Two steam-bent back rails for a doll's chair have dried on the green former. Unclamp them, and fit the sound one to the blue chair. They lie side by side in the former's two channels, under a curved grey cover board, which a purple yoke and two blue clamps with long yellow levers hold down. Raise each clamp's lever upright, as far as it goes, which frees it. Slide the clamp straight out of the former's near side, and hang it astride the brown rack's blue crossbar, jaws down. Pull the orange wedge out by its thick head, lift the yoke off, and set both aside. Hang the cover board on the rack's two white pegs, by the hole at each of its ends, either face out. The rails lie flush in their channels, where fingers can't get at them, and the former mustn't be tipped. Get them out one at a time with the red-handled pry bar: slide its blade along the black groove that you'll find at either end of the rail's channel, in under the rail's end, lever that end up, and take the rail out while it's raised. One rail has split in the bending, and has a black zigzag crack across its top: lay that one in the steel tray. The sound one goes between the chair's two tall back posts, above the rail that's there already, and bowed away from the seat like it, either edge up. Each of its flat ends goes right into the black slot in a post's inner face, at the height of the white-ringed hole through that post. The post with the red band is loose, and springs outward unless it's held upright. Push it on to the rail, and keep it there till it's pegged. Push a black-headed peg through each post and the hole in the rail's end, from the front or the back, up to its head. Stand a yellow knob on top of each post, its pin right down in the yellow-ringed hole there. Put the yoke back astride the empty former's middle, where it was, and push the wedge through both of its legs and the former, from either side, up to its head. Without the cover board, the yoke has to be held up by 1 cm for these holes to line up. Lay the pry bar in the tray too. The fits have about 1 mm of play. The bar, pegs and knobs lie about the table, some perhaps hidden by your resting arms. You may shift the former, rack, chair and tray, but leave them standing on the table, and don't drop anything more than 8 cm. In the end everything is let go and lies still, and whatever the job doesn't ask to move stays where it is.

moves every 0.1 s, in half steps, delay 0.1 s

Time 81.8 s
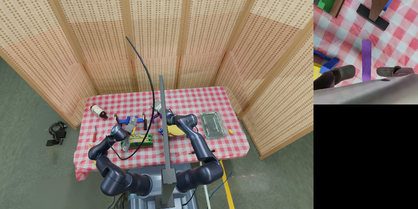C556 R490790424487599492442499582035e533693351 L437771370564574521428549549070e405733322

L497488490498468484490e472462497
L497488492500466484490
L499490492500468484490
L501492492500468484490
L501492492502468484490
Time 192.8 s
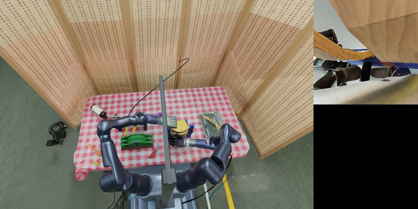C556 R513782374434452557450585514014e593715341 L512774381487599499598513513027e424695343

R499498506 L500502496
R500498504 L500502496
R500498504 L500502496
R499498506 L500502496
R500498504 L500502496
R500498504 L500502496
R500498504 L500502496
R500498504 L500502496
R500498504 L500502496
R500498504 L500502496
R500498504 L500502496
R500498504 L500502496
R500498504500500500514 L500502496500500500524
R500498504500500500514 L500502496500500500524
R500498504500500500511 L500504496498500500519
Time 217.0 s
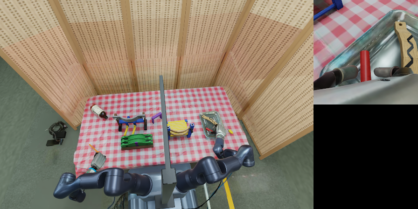C556 R602816396445570545564501577026e611726312 L381815336467591524556499583022e383717284

R553460475495506506500 L558466524488504483490
R532476485 L535480514493504489490
R535480489497504506511 L533480511493502491490
R548478485495506510511 L549474515489502487490
R570472481495508506507 L562466524490504483490
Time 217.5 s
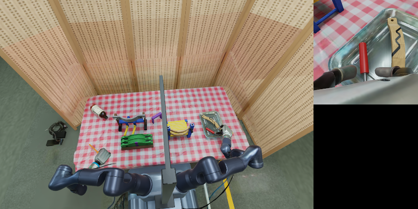C556 R612810391443569545567508574031e615716308 L393809340479596517557498582022e382706290

R541482488498504504500e508480477 L535480514493502491490e501468506
R541492494498504502500 L533480511493500491490e502468504
R553492497497508506500 L547474513489500487490
R571490495498512504500 L560466524489502485490
R542492498498506502500 L537480516493502493490
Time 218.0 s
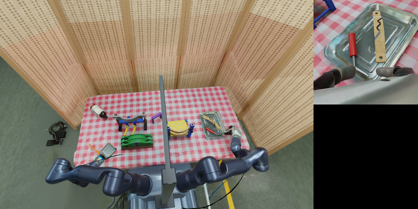C556 R627806388444568547572512568033e617711304 L406802345491599509558498581022e383696295

R538504504500508502500 L537480514493500493490
R551510509502512500500 L549476515491500487490
R565512511502514500500 L562466524491500485490
R533508507502508502500 L535480514495500493490
R519518508506510497500 L537480514493500491490
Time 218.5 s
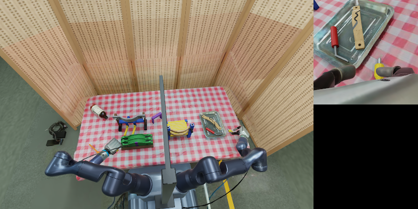C556 R641808389449568553578512561033e616714304 L417795349501600503558497581022e385689300

R521532510509514493500 L549476515489500487490
R531540511511518493500 L564466524491502487490e511470511
R517522512508510497500 L537480514495500493490e504484500
R497518506506506497500 L537480512493498491490
R496516504507508493500 L551476515489498487490
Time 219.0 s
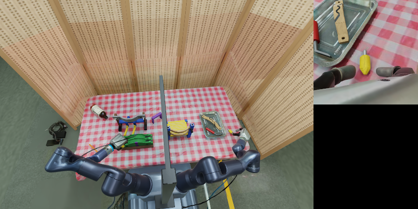C556 R647814390458566562585505552033e613725305 L429789353510599496558498582022e387683303

R494524501509510493500 L566468523491500487490
R496514502506506497500e487534493 L537482514495500493490
R496504502 L539482512495500491490
L549476515491498489490
L566468521491498485490
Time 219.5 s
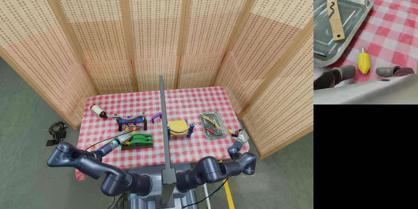C556 R647818390464564568588500547033e611731304 L441784357520597489556498583022e390679307

R498500504 L539482514495500491490
L539482512493500491490
L551478515489498489490
L566470521491498485490
L541482510495500491490e503500506
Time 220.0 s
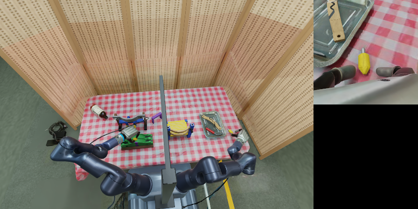C556 R646818390464564567588500548033e611731304 L454777362531594483555497584022e394676312

L541484510493498491490e503502508
L553482513489496487490
L568472519490498483490
L541484510493500491490
L541486512493498491490
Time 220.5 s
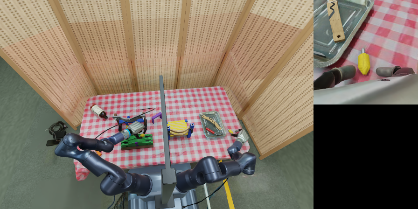C556 R646818391464564567588500548033e611731304 L466771366541588477553497585022e397676316

L555482516489496487490
L568474519490496483490
L541486510493498489490
L541488510493498489490
L555486516489496485490
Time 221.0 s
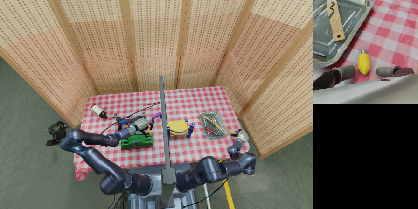C556 R646818391464564567588500548033e611731304 L478767370551582473550498587022e401676322

L570478519490496481490
L543488510493498489490
L543490510491498489490
L557490518488494483490
L568486519488496479490e515534530
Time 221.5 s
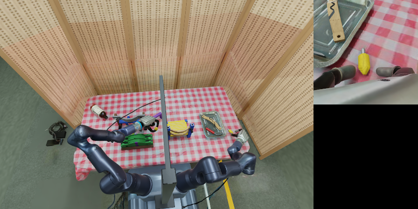C556 R646818391464564567588500548034e611731304 L491763375562572469546499589022e405679327

L541494510493498487490e506526517
L533498509493496487490
L535500512491494485490
L537498512491496485490
L533500507493496487490
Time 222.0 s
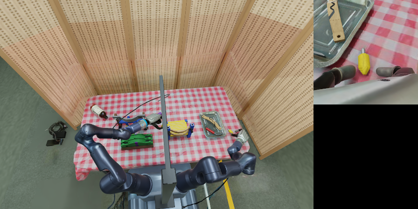C556 R646818391464564567588500548034e611731304 L502761378572561467543499590022e408686333

L526502505495498491490
L520504504495498491490
L516504506497498492490
L512506501497498494490
L512504503497498494490
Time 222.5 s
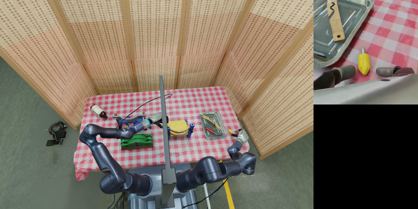C556 R646818391464564567588500548034e611731304 L508761380578553466541499591022e409692335

L512504505497498494490
L512504503497498494490
L508504501496498496490
L504504500
hold
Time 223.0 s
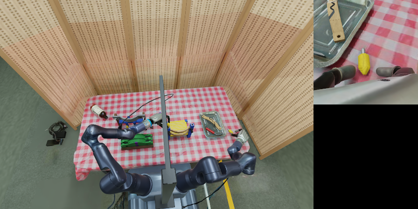C556 R646818391464564567588500548034e611731304 L511762381580549466539499592022e410695336

hold
hold
L500506498
L500508498
L500512498
L498514500
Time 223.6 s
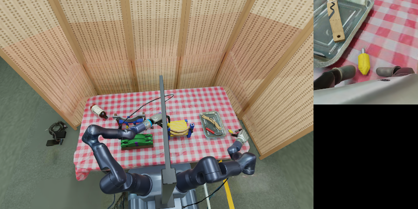C556 R646818391464564567588500548034e611731304 L511762381581548466539499592022e410696336

L498514500
L498514500
L498510498
L498506498
L498504498
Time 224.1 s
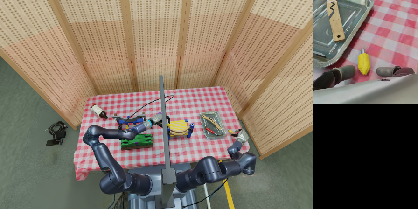C556 R646818391464564567588500548034e611731304 L511764381581548467539499592022e410698336

L498504496
L498504496
L498504496
L498504498
L498504498
L498504498
L498504498
L500504498
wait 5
L500508498
L500510500
L500510500
L500510500
L502512500
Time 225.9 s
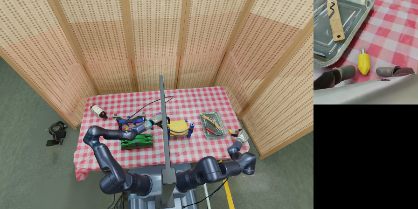C556 R646818391464564567588500548034e611731304 L511767381581549466539499592022e410700337

L500510500
L498510500
L496510500
L496510500
L494510499
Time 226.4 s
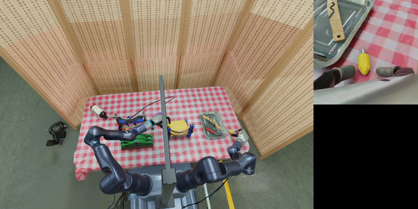C556 R646818391464564567588500548034e610732305 L512767381581548467539498592022e410701337

L494510499
L494510499
L494510499
L494510499
L494510499
L494510499
L494510499
L494510499
L494510499
R493510509 L494510499
R488518519 L494510499
R484518520 L494510499
R488516517 L494510499
R493514513 L494510499
R491512513 L494510499
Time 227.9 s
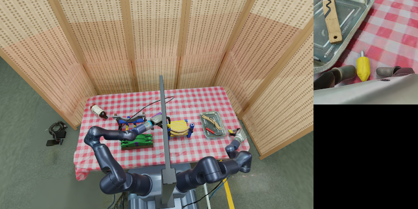C556 R645821394464564567588500548034e608735308 L512767381581548467539498592022e410701337

R493508511 L494510499
R495504508500500500463 L494510499
R498500504500500500463 L494510499
R500500500500500500484 L494510499
R500498500500500500484 L494510499
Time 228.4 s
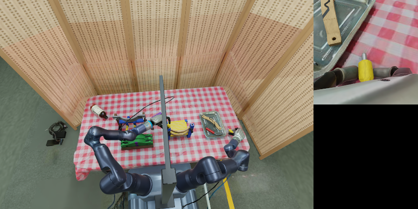C556 R643823396463565567588500548020e606736310 L512767381581548467539498592022e410701337

R500498500500500500484 L494508499
R502488500 L494508499
R504480498 L494510499
R504484498 L494510499
R504494498 L494510499
L494508499
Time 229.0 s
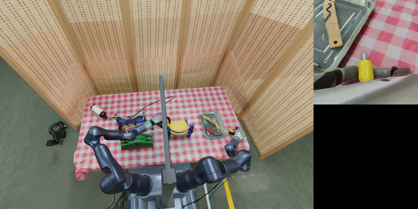C556 R643820396464564567588500548020e608734309 L512767381581548467539498592022e410701337

L494508499
L494510499
L494510499
L494508499
L494508499
L494510499
L494510499
L494508499
L494508499
L494510499
R499496506496490502490 L494510499500498502521
R501492512492478503490 L494508499500498502521
R500480520488470503490 L496508500498500502517
R491476525486464503490 L503490508502500496505
R483466530488460503490 L501492508
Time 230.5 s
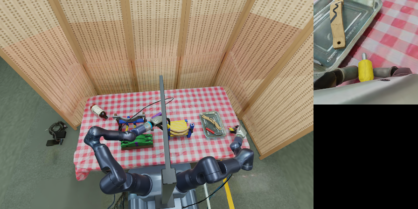C556 R643818399452567557579506561020e609731309 L511769380580549466540500592032e410701336

R481466524486458499490 L500496504
R474460519484458494490 L479486510
R470450521488458497490 L456476518502500502500
R459442526496468502490 L437498512509500511500
R451446527496474498490 L434522495517500516500
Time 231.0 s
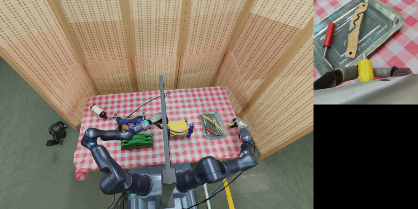C556 R638807405440574530554511583020e609733308 L506766382580550467539498592032e406701334

R464452519495476489490 L437534484517502516500
R462452514495478485490 L437534486517500516500
R456448514498478484490 L435534485518500518500
R459448510496478480490e516454498 L438534482516502518500e467512465
R483470504497488488490e508476499 L461520490511500511500e477512474
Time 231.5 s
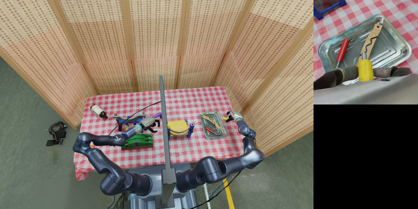C556 R625794410441579516537510592020e613721309 L490774379570566475542490590032e399700327

R480470502498488484490 L463518490509500509500
R459458504498488484490 L453522485515502514500
R453446509499480474490 L440532482516500520500
R475464506498486480490 L459520488509500511500
R474468501498488478490 L459518488509500511500
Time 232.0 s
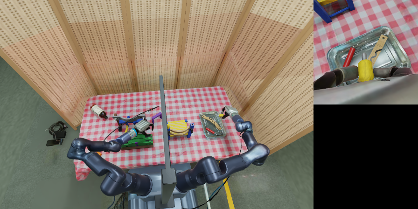C556 R616783411450586508528507596020e615709310 L479780375561577482544485589032e393702320

R458462498498492478490e503502494 L445522484516502518500
R449450503499486470490e500502502 L440526478516500520500
R476470500500494482490 L461516486509500511500
R470472497498496482490 L461516486509500511500
R457466492496498476490 L443522482516502520500
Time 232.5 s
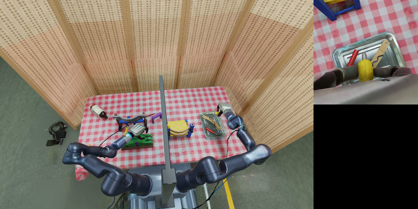C556 R606775411465594503522505597020e615707311 L468785372551586491547481586032e389702314

R444456498499494472490 L438526476514500520500
R452462495499496472490 L438524478514500520500
R451466491497498472490 L436524478514500521500e481508452
R451470489497498474490 L438522478514500521500e481510452
R453472489497500474490 L436520478514500521500
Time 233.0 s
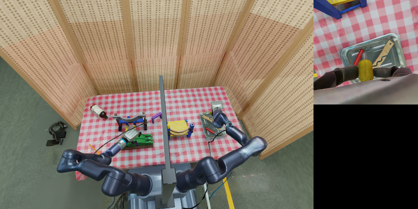C556 R593767408488599499520503598020e611704321 L453791366534594503552479583032e385703306

R451476485497502472490 L434522477514500521500
R447478485497500474490e449508569 L434524477512500521500
R449482483497500474490e441514566 L436522478512500521500
R452486481497504474490 L434522477514500523500
R450486481496504476490 L434522475512500523500
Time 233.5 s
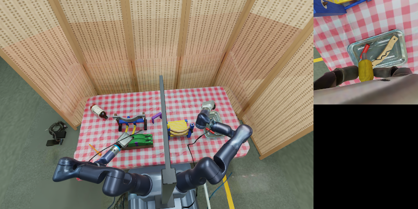C556 R581761403512599495522502598020e598704337 L436796362514598515556480580032e383705297

R452488481494504475490 L436522476510500521500
R454492479494504475490 L436522478512502521500e494514457
R452496475494504475490 L434524477512502523500e496518455
R471498485497502486490 L461516486507500515500
R471500485497504486490 L461514486505500513500
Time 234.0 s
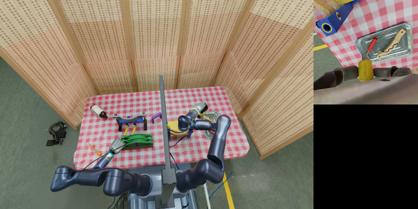C556 R571759398532594490526502597020e578706350 L420801356495597524560484578032e382707288

R470500479494508479490 L447518485508500517500
R454502475492504477490 L432526477510500523500
R470502483495502485490e439490512 L459518484507500515500
R472504481495504485490e437488508 L459518484505500513500
R470504477494508479490 L447522485506500517500
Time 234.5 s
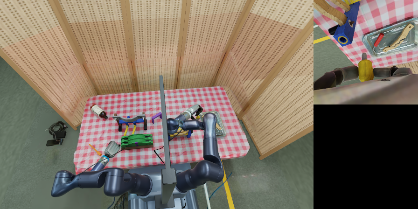C556 R564760393545588484531502595020e562707354 L408805353481593530562487577032e382711284

R459508472494506479490 L434528479508500523500
R472506481495504485490 L461518484505502515500
R480506484495504487490e450492497 L461520484505500513500
R481506484497504488490e448488495 L451522487506500517500e508528477
R477506486495502489490 L447526483504500517500
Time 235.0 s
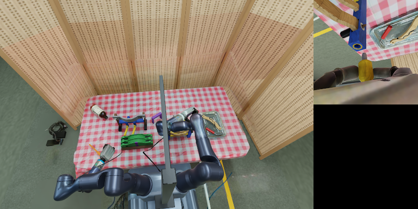C556 R558761388556579477537501593020e547708355 L394810350467587536564493577033e383716280

R481506488497502492490 L461518488503500512500
R489504493 L479512494501500508500
R494502495e482480496 L482510494501500506500
Re484470498 L480510494503500506500
L481512492501500506500
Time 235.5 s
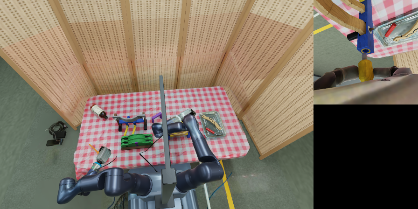C556 R555762386560576475538500592020e540707353 L385813348458583538564497577033e384721278

L486510495502502504500
L488508495502500504500
Re484474496 L490508495
Re482468494 L491508493500500502500
L488508495
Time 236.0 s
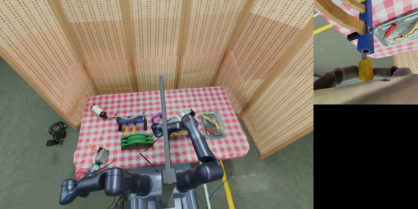C556 R555762386560576475538500593020e538703353 L382815347455580539564498577033e385724277

L492508495500502504500
L498506496
Re488482497 L502504496
Re490484497 L502504496
L502504496
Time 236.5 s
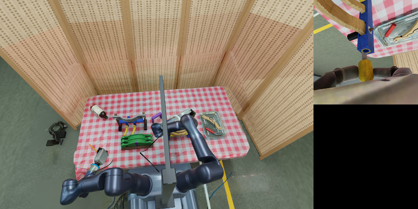C556 R555762386560576475538500593020e536701352 L380815347453579540564500577033e386725277

L502504496
L502504496
L500502496
hold
hold
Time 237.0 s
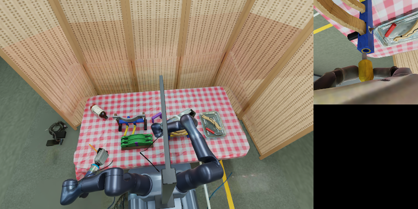C556 R555762386560576475538500593020e536700352 L380816347453579540565500576033e386725277

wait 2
R500504500
R502508500
R500512498
R500512498e488490495
R500512500e484488494
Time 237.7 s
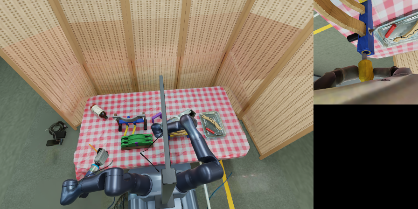C556 R555763386560576475538500592020e536701352 L380816347453579539565500576033e386725277

R500510500
R500508498
R498506498
R498504498
R498504498
